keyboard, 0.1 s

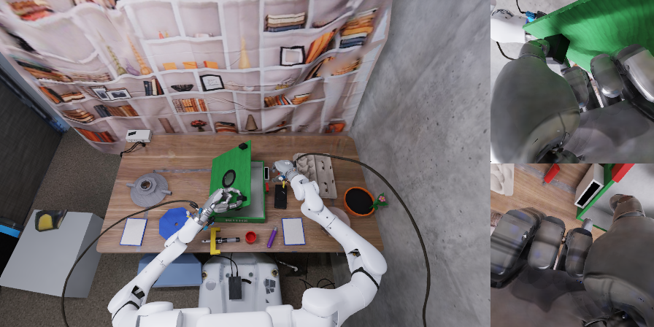R 159 1110 563, -16 99 6, -11 4 -99, 34, tips -51 -141 232, -48 -182 231, -19 -137 132, 1 -142 128, 18 -151 119. L -8 1030 406, 98 17 -5, 5 1 100, 16, tips -75 152 219, -76 177 220, -42 139 132, -21 145 131, -2 149 119. Camera 1304, 1 87 49, 100 -1 0

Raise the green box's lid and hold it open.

R> z2 L> a15 r10 l4 x16
